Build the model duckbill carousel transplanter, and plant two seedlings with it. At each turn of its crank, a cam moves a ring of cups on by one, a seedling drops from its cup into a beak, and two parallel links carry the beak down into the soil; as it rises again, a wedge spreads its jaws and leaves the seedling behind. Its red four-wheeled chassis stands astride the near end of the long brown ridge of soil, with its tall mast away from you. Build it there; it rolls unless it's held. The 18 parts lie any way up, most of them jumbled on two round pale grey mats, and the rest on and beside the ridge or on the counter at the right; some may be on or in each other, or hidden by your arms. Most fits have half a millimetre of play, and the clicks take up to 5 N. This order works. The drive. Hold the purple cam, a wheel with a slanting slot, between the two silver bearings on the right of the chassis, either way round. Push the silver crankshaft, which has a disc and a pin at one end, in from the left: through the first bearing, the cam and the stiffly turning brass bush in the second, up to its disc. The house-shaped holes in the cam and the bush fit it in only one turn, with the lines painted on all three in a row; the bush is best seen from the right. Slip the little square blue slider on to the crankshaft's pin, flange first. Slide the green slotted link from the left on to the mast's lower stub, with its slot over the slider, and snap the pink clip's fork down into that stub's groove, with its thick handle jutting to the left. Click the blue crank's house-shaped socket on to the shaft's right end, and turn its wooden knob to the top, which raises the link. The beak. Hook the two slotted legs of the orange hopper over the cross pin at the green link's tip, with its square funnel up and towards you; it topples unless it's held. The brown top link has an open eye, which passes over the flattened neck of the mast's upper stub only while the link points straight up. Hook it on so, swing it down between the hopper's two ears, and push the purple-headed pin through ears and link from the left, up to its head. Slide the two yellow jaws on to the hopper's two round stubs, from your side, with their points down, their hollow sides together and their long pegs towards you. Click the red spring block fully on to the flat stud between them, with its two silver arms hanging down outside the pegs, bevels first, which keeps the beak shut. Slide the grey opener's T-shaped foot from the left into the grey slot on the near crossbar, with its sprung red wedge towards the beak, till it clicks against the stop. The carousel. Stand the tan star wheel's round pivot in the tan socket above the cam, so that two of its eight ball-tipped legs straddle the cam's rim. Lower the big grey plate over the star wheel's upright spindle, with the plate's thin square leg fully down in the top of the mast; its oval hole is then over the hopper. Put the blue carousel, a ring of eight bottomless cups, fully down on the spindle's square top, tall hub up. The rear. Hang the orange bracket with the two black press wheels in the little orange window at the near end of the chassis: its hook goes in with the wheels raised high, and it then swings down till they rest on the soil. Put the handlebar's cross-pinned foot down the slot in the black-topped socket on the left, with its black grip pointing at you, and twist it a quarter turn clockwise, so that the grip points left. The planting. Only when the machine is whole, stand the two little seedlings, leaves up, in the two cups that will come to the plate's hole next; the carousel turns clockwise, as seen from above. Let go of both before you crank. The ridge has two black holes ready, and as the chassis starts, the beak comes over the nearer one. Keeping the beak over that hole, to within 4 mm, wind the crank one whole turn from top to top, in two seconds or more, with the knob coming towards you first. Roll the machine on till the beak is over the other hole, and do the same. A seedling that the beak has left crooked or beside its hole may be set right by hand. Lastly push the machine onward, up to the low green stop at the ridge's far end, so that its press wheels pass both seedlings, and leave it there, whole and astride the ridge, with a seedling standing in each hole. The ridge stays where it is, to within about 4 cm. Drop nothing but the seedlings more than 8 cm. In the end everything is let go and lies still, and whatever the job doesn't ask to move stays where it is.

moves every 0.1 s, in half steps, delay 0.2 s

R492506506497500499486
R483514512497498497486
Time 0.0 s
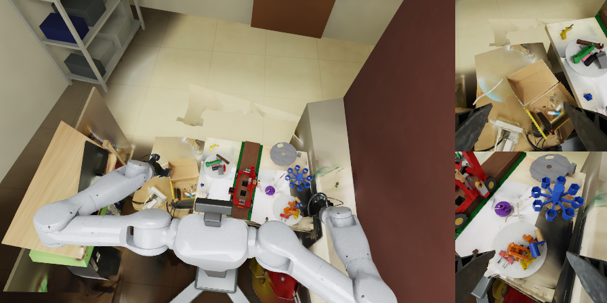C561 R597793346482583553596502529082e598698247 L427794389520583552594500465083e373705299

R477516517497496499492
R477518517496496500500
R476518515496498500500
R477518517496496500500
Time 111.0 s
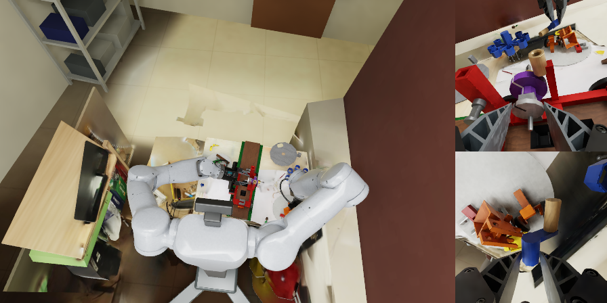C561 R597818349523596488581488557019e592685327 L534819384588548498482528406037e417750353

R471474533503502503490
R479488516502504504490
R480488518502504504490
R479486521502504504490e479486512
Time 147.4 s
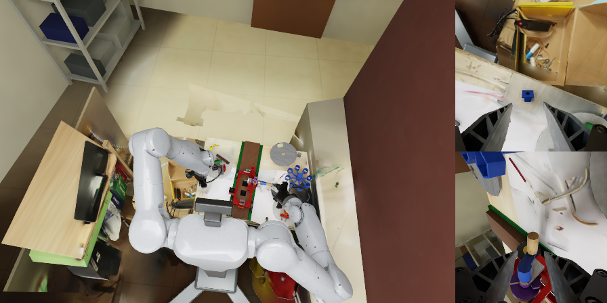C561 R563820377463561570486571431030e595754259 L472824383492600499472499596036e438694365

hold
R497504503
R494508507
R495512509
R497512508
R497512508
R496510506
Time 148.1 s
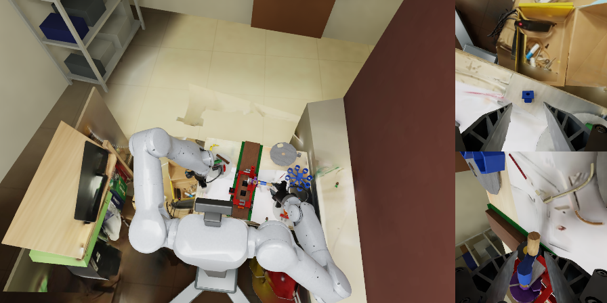C561 R562821379463561570486571431030e595755260 L472824383492600499472499596036e438694365

R498510505
R500510504
R500508504
R497508503
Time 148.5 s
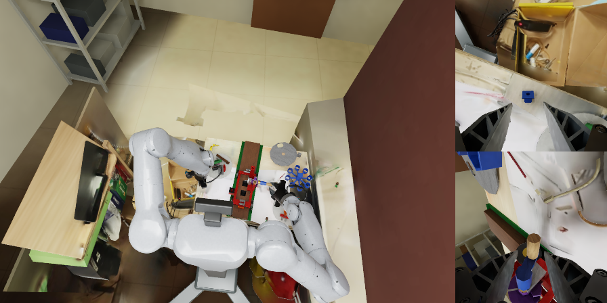C561 R561822380463561570486571431030e594757261 L472824383492600499472499596036e438694365

R497508503
R499508503
R502508504
R501506502
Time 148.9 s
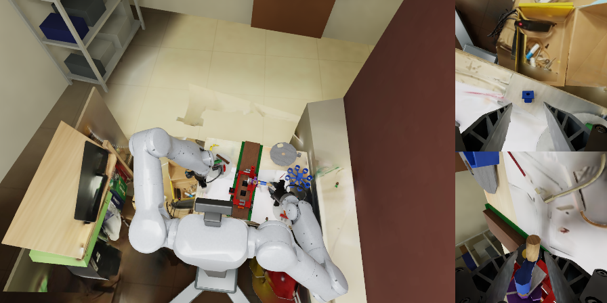C561 R560823381463561570486571431030e594758262 L472824383492600499472499596036e438694365

R498506501
R498506501
R499508503
R499508503
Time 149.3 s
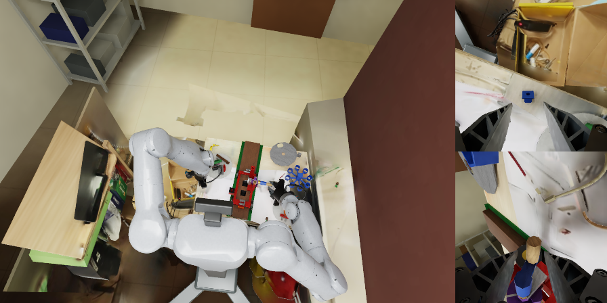C561 R560824382463561570486571431030e593759263 L472824383492600499472499596036e438694365

R499508503
R499508503
R501508502
R501506502
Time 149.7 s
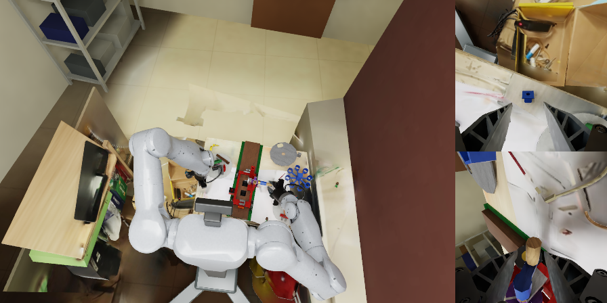C561 R560824382463561570486571431030e593759263 L472824383492600499472499596036e438694365

R500504500
R500504500
R501504497500500500492
R501504497500500500492
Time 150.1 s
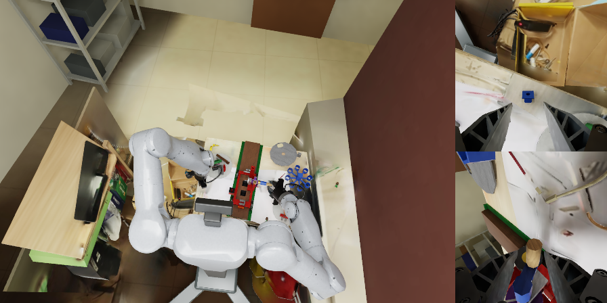C561 R560825383463561570486571431030e593760264 L472824383492600499472499596036e438694365

R501504497500500500484
R499502498500500500485
R499502498498500501488
R500502500500500500490
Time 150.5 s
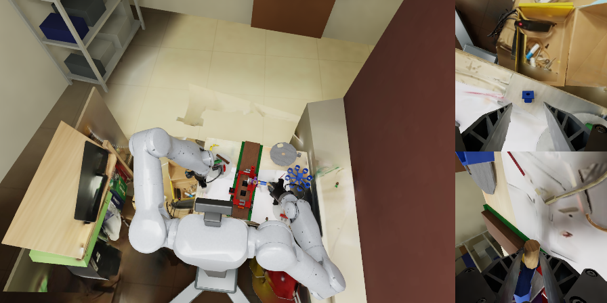C561 R560825383463561571486571431017e593760264 L472824383492600499472499596036e438694365

R500500500500500500494
R500500500500500500494
R500500500500500500494
hold
